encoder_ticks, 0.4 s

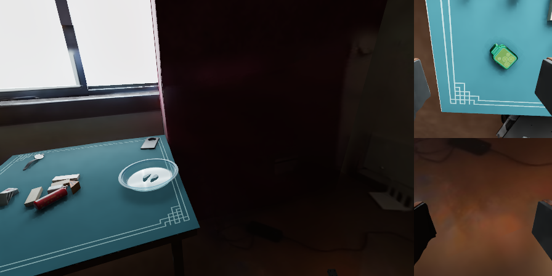R joints -102 78 112 -98 24 45 -11, 651 -466 -364, 73 -1 -69, 1 -100 2, 72. L joints -32 27 -8 -61 -86 129 -33, 574 719 194, 0 1 -100, 39 -92 -1, 72. Torso joints 155. Base. Head 0 23. Camera 139 -2 458, 93 0 -37, 0 -100 -1
885,2936,3325,931,2321,2562,1920,72,1679,2350,1957,1357,1072,3515,1676,72,155,0,0,2048,2048,2306

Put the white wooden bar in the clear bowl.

885,2936,3325,931,2321,2562,1920,72,1679,2350,1957,1357,1072,3515,1676,72,155,19,-5,2037,2048,2305
